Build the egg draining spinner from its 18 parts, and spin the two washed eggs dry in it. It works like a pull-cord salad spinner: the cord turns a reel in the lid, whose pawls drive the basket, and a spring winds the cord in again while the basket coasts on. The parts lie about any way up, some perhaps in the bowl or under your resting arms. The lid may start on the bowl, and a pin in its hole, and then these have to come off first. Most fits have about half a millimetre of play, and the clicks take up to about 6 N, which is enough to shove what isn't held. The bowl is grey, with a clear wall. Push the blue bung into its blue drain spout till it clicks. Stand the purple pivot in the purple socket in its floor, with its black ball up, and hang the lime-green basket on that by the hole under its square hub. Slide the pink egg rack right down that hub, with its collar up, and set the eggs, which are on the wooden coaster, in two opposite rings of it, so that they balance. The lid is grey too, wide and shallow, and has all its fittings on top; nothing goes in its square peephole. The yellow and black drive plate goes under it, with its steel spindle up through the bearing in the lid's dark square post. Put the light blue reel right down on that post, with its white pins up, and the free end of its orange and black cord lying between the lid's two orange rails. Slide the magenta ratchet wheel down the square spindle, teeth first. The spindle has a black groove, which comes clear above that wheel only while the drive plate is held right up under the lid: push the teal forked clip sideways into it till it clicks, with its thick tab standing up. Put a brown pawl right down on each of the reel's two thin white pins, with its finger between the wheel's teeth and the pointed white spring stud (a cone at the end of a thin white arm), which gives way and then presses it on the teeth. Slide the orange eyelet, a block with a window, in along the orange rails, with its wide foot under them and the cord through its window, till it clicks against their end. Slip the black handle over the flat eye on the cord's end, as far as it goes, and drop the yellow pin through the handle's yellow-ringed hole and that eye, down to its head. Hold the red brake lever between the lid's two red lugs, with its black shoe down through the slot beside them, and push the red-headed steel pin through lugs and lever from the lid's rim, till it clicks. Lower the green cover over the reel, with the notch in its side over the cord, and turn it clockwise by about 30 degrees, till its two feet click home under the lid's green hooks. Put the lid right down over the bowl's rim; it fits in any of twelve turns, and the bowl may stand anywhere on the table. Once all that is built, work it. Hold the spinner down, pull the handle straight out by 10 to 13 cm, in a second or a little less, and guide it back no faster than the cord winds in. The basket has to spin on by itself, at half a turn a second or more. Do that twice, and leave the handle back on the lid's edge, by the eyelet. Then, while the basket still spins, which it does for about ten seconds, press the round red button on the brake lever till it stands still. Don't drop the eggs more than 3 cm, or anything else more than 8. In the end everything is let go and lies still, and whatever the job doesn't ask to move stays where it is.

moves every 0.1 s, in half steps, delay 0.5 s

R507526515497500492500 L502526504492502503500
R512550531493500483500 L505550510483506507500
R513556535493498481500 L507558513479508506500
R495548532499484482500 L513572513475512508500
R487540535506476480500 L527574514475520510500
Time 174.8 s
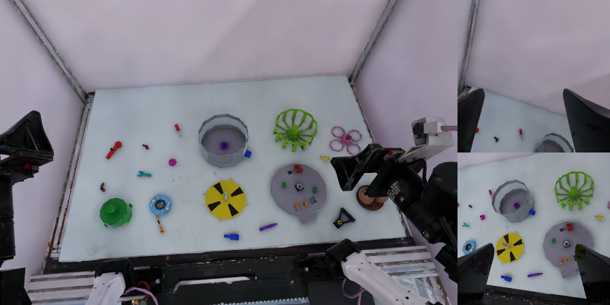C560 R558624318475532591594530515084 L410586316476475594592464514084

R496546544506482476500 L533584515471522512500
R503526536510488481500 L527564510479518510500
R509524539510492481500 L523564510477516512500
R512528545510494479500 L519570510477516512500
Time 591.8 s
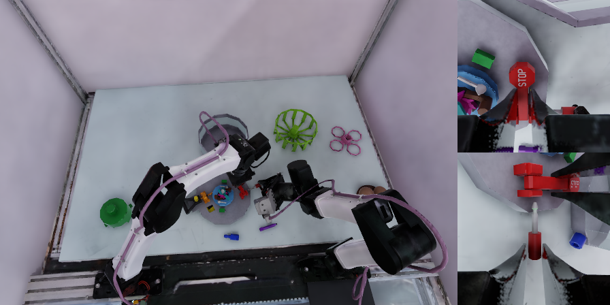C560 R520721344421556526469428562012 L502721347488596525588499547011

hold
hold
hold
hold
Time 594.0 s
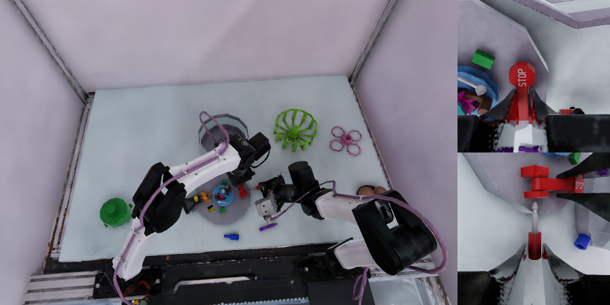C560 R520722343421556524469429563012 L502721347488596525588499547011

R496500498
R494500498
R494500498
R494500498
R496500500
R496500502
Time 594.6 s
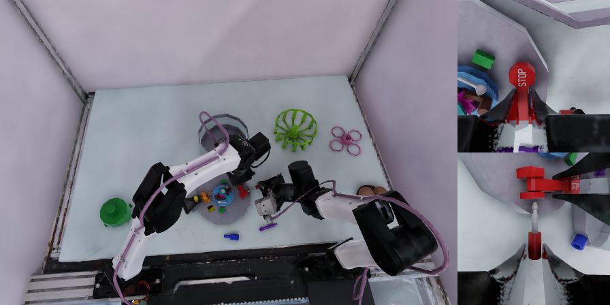C560 R520721343421556524469428563012 L502721347488596525588499547011

R494500500
R494500500
R492500497
R492500497
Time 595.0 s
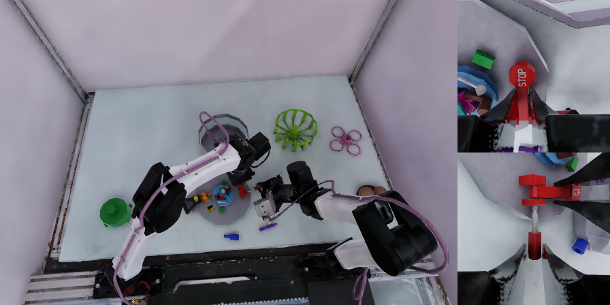C560 R519721342420556523469429563012 L502721347488596525588499547011

R490500495
R488500495
R488500495
R489500493
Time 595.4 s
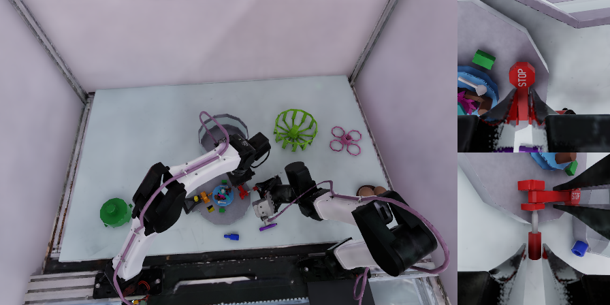C560 R518721342420556523469429563012 L502721347487596525588499547011

R489498493
R487500491
R489500491
R491500491 L504502502
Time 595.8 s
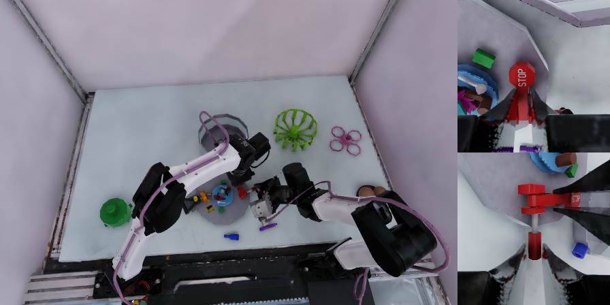C560 R516721341421556524468429563012 L502721347487596525588500547011

R493500491 L504502502
R496500494 L504502502
R498500496 L504502502
R498500496 L504502502
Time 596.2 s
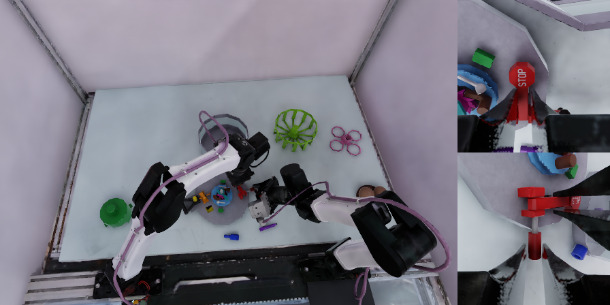C560 R515721341421557525469429563012 L501721347486596524588501547011

R498500496 L504502502
R498500496 L504502504
R500500500500500500490 L502502504
L502500504
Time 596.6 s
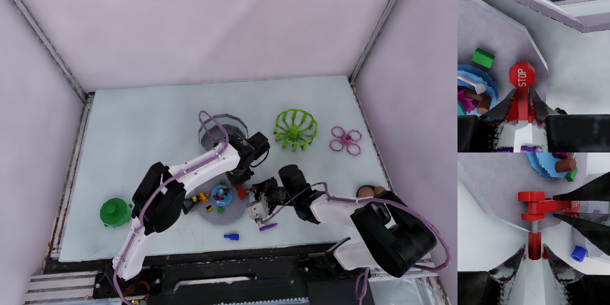C560 R515721341421557525469429563012 L501721347486596524588501547011

L502502504
L504500504
R500500500500500500530 L504502502500500500518
R500500500500500500530 L504500502502500500518
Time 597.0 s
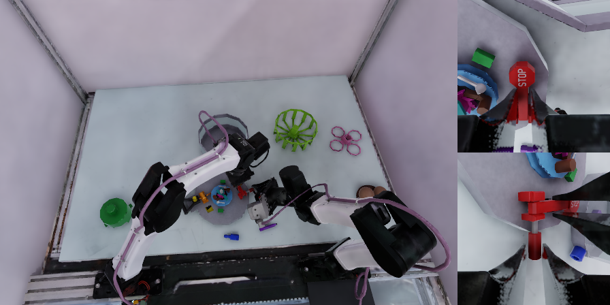C560 R515721341421556526469428562012 L501721347487596524588501547011

R500500500500500500527 L504500504502500500517
R508506503 L496502498
R510508505498504496500 L491502493496500506500
R510508505498504496500 L491502491496500506500
R510508505498504496500 L491502491496500504500
R510508505 L493498493
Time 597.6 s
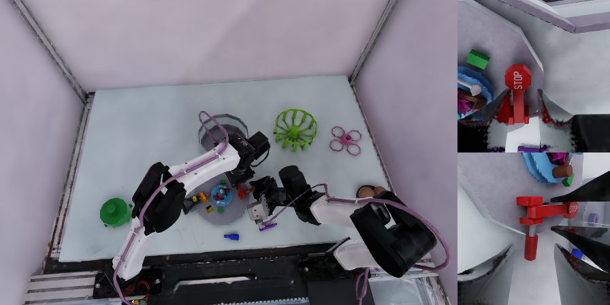C560 R513720340420554524469427561040 L502721348489596526588498547026

R508508503 L494494496
R508508503 L496494496
R506506502 L498494498
R506506502 L500494500
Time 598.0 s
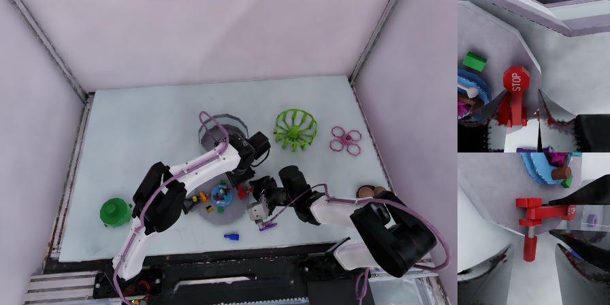C560 R513720340420554524469427561041 L502722348488596526588498547027

R504504500 L502494502
L504494502
L504494502
L504494502
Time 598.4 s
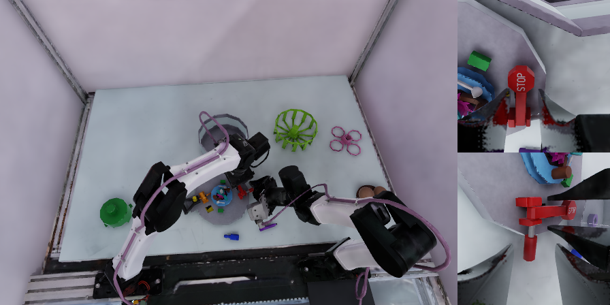C560 R514720340420555525469427561041 L501722347487596524588500547027

L502494502
L502494502
L502494502
L502494500
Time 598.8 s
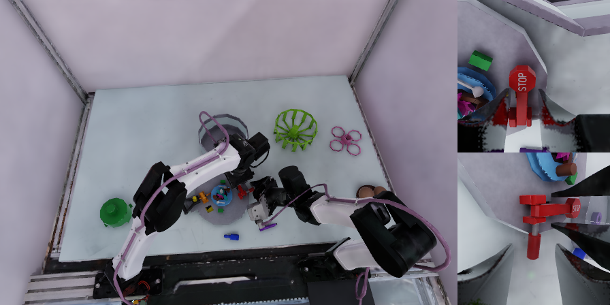C560 R514721340421556525469428562041 L501722347487596524588500547027

L502496500
L502496500
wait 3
L502488496
L507478493
R506492498 L505460490
R514486497 L503446488
R523474490500502500500 L479436484502504500500
R527462484 L455430482504506502500
R522468480 L451440482504506502500
R516488479 L435448483504508504500
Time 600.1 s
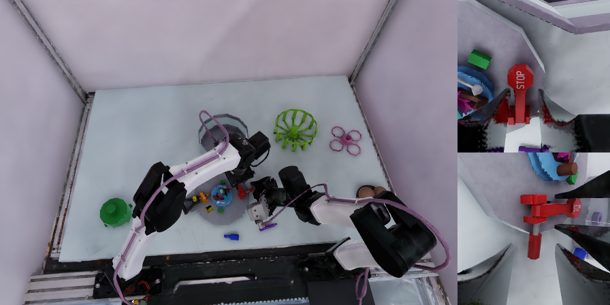C560 R514721340421556525469428562041 L502720348487596525588500547027

R510508481492496497500 L425460486503510508500
R503514482492496497500 L415468487503512510500
R501510486494496500500 L413466489505514508500
R501506490 L411464489507516509500
